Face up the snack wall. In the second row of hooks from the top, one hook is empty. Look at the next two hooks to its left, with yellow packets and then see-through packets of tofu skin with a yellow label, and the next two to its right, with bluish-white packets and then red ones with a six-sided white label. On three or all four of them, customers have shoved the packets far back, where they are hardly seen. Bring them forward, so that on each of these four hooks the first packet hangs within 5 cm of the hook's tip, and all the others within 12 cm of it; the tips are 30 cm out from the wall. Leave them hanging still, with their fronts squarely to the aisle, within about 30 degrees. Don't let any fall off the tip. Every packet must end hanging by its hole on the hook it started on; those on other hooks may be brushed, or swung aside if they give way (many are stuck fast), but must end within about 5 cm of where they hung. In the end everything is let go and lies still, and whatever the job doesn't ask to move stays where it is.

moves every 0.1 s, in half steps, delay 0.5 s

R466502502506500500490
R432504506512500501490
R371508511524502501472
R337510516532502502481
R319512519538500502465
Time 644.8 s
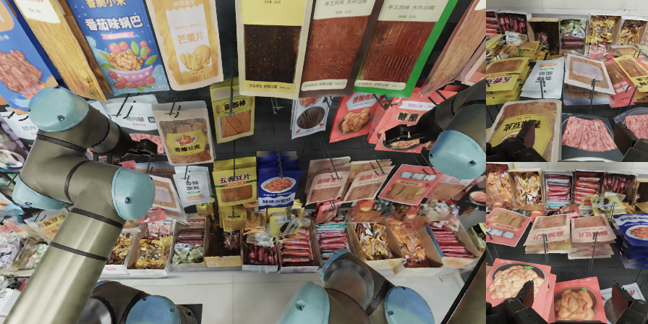C549 R607625373500587550400501499087 L421629370497587548400498497088

R331510519538498500480
R341506524540494502463
R342506526544488502478
R342506530546484504461
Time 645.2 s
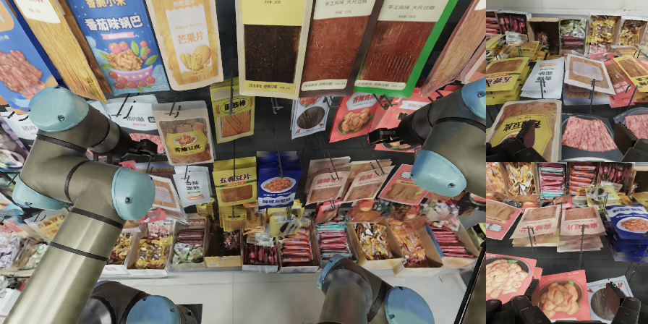C549 R591626375500581558400500499069 L421629370497587548400498497088

R342506532548482502476
R342504536548486504481
R344504538548488506500
R336504542548490508500
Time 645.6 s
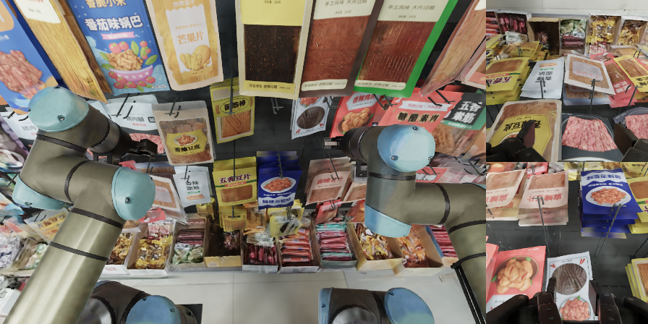C549 R560627379498564577400500497032 L421629370497587548400498497088

R330504543550492509500
R335502551546492506500
R347502558542494506500
R388502580530486506500
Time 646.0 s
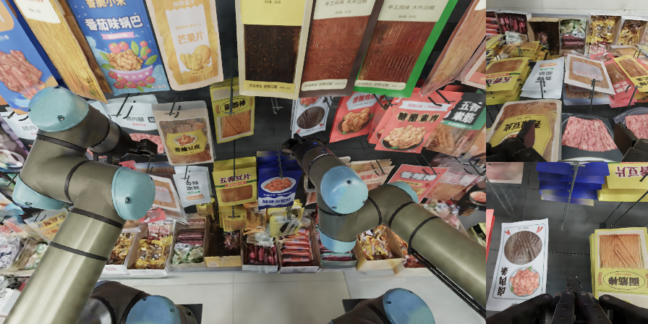C549 R531627385488537592401500487000 L421629370497587548400498497088

R417504596522478505500
R450504622510472503500
R453502636506474502500
R457502630502484502500
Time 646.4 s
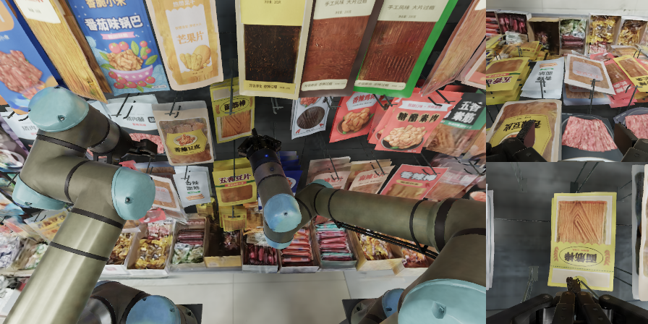C549 R498627395481504598402500481000 L421629370497587548400498497088

R452502616502494502500
R469502595
R485502587
R500502572
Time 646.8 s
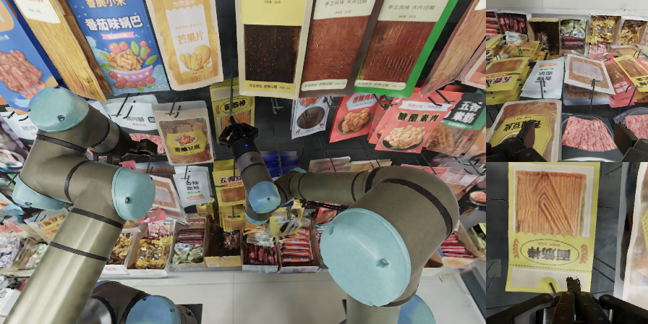C549 R486628412468494595405500468000 L421629370497587548400498497088

R499502566
R500502534
R501502510
R506500454
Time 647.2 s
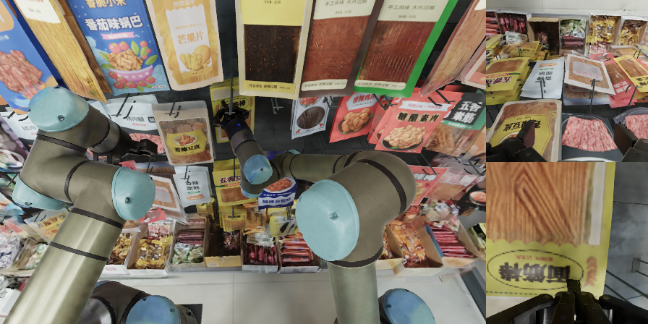C549 R479628433464493593407500464000 L421629370497587548400498497088

R508496416
R516496389498500500514
R520498391498500498508
R531498395496502498530
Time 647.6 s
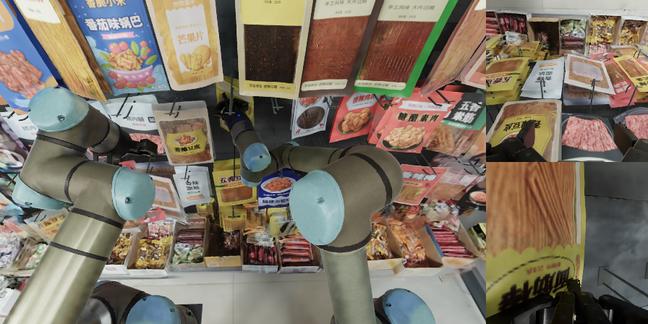C549 R479628442464493593407500464000 L421629370497587548400498497088

R537498400496504498519
R549496436496500500540
R556496471498496500531
R568496506500486500540
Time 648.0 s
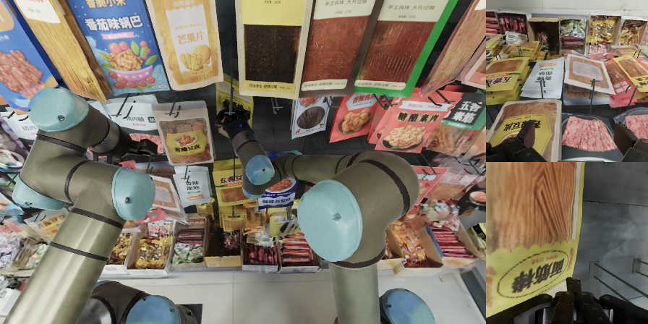C549 R481629425464494593407500464013 L421629370497587548400498497088

R576496510500480500531
R567496512500478500534
R552496509500482500521
R526498505500490500510
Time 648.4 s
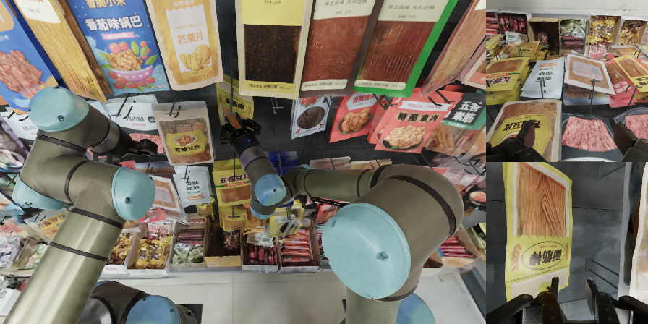C549 R488628412464497593407500464039 L421629370497587548400498497088

R512498503
hold
hold
hold
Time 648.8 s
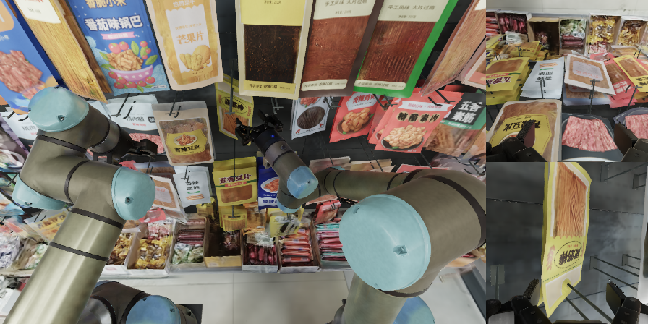C549 R500628414454497589411500454083 L421629370497587548400498497088

hold
hold
hold
hold
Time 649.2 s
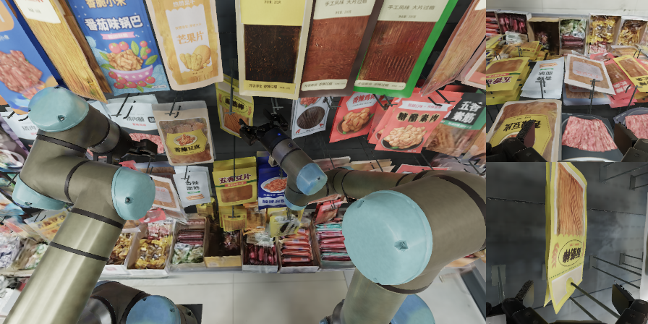C549 R502628414451497587413500451088 L421629370497587548400498497088

hold
hold
hold
hold
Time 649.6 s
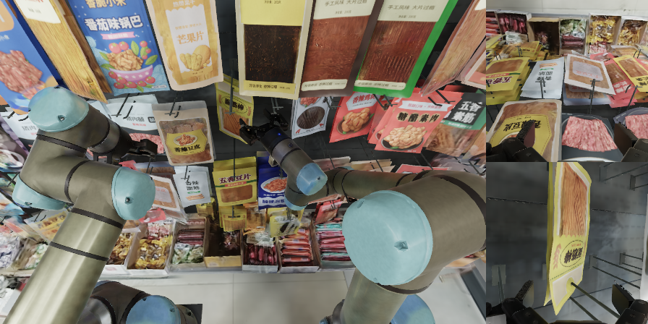C549 R502628414451497587413500451088 L421629370497587548400498497088

hold
hold
hold
hold
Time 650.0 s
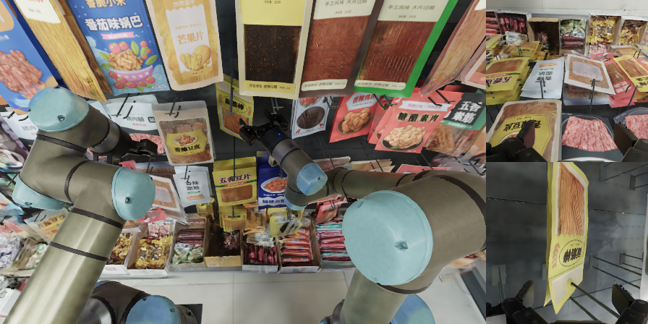C549 R502628414451497587413500451088 L421629370497587548400498497088

R494502532502498500500
R489502563502496500500
R483504595502494500500
R481504603500494500500
R479504599500494500500
R477504587498494500500
R479504553498492500491
R482504529500490500491
R488502503500488500471
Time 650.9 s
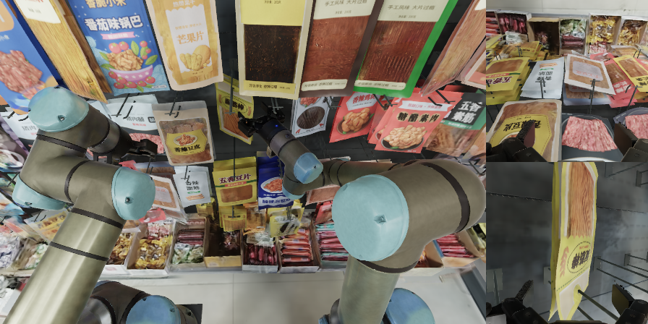C549 R500628426449496586414500449088 L421629370497587548400498497088

R492500498500486500479
R493500490500484500460
R493500488500484500475
R491498484500484500460
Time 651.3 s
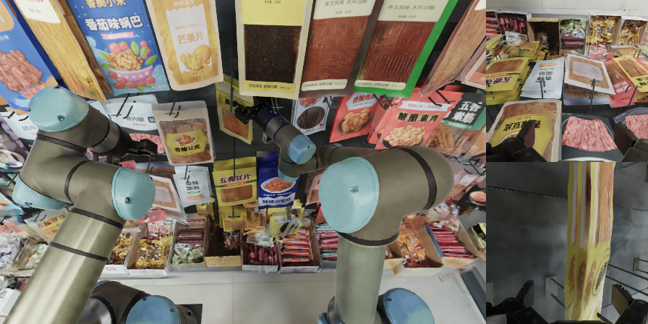C549 R496628440445497584416500445083 L421629370497587548400498497088

R491500480500482500471
R491500480500484500463
R493500484500488500477
R496500492500494500483
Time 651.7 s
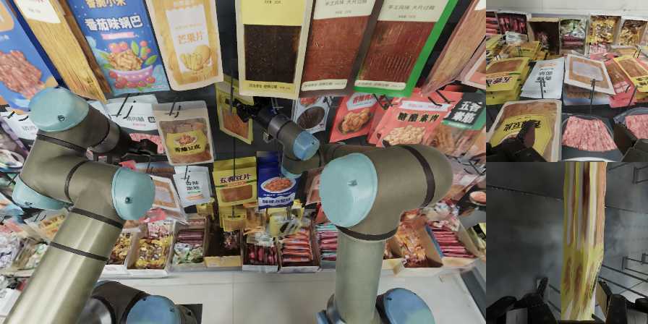C549 R494628439437496577423500437042 L421629370497587548400498497088

R498500496500498500485
R500502498500500500486
R500502498500500500486
hold
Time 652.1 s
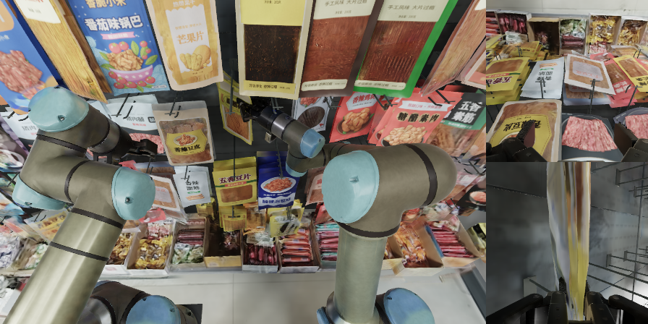C549 R493628436430496572428500430016 L421629370497587548400498497088

hold
R498502494500496500514
R499504490502494498500
R500502470504488496500
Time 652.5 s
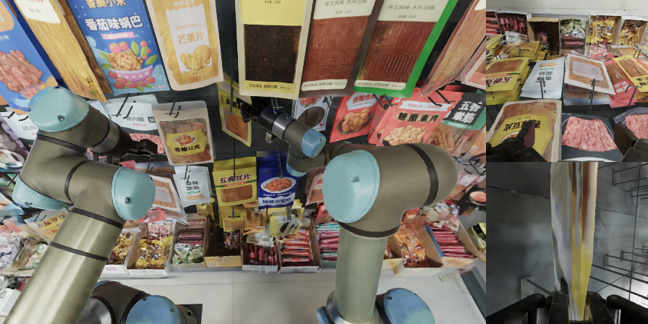C549 R493628435429496571429500429013 L421629370497587548400498497088

R504500456506486494495
R505498434506486494490
R506498426506486496490
R501496412504488496500
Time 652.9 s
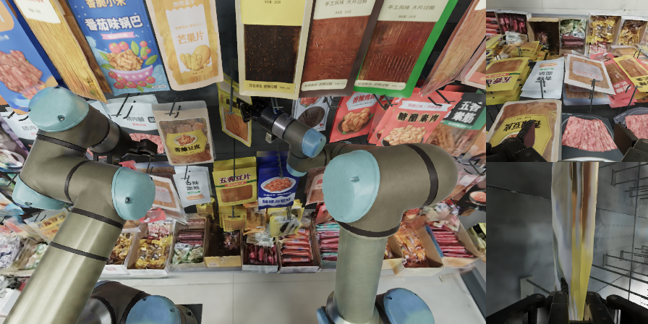C549 R493628435428496570430500428017 L421629370497587548400498497088

R503496412504490498500
R501496410
R501496412
R498496422
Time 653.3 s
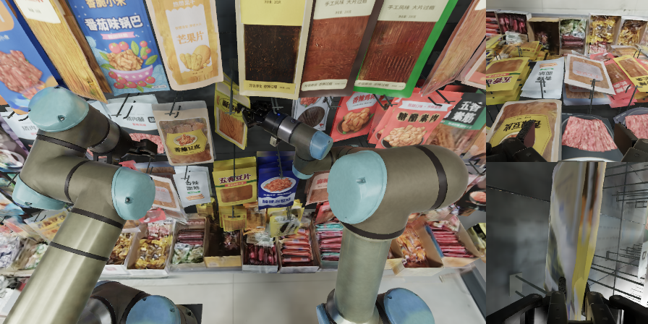C549 R494628426423497564436504423018 L421629370497587548400498497088

R498496432
R498498460
R499498482
hold
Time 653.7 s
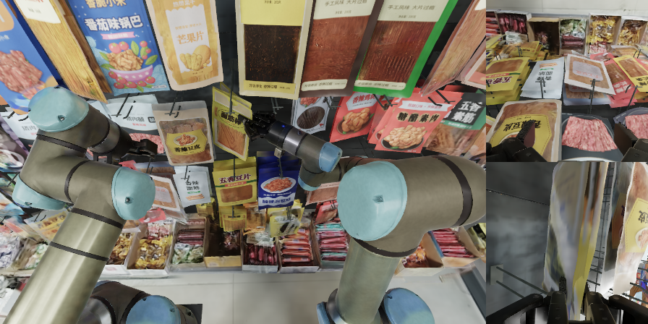C549 R494628411420496560440506420017 L421629370497587548400498497088

hold
hold
hold
hold
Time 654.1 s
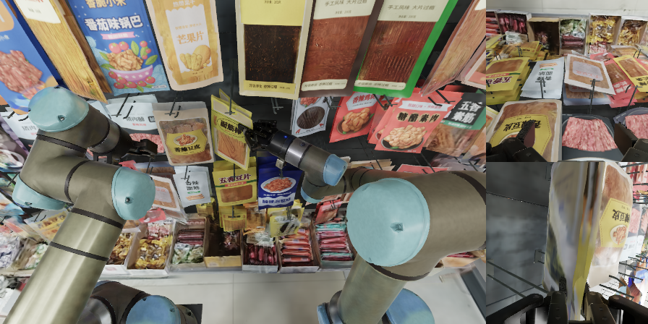C549 R494627401420496560440506420017 L421629370497587548400498497088

hold
hold
R504500500496498502510
R510498501490498505510
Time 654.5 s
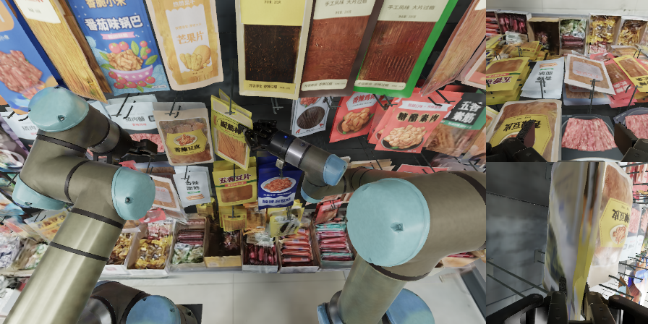C549 R494627401420496560440507420017 L421629370497587548400498497088

R520498507490500505527
R527500511492500506518
R535502522496500502534
R540502530498500502522
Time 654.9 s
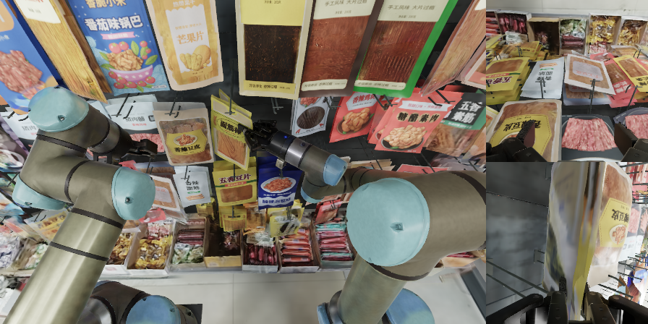C549 R494627400420496560440507420017 L421629370497587548400498497088

R534502536500502500517
R526502531500502500505
R517500527
R515502525
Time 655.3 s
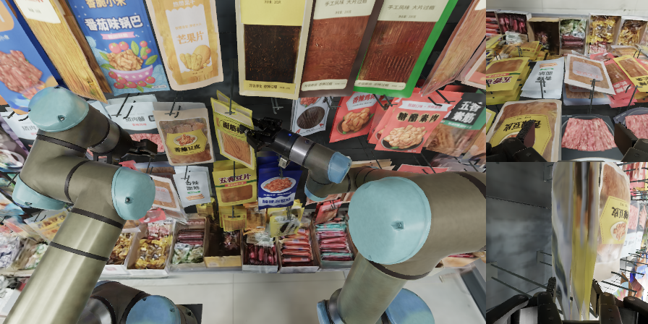C549 R498627402419496559441501419043 L421629370497587548400498497088

R515502511
R520502495
R528500461
R533500436
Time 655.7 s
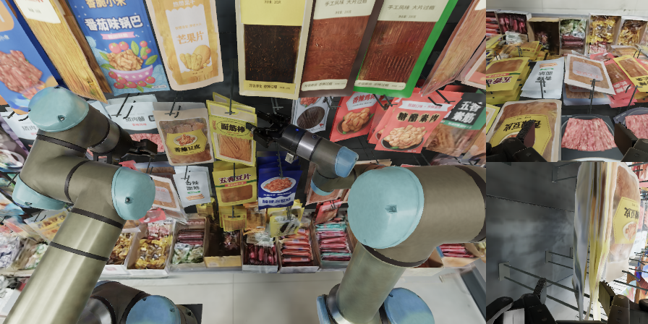C549 R503627407419496559441501419062 L421629370497587548400498497088

R549502452500510500494
R561502487500518500494
R579506516500538502481
R591506519500550502486
